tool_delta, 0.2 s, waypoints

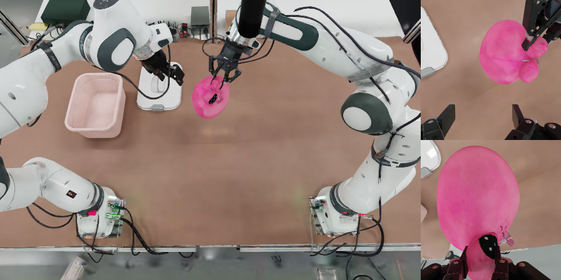R 26 792 603, -39 80 -46, 88 16 -46, 32. L -139 716 557, 30 95 8, 87 -24 -44, 75. Camera 1144, 0 91 41, 100 0 0

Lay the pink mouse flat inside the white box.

R500500500500500500468 L521537509496502504501
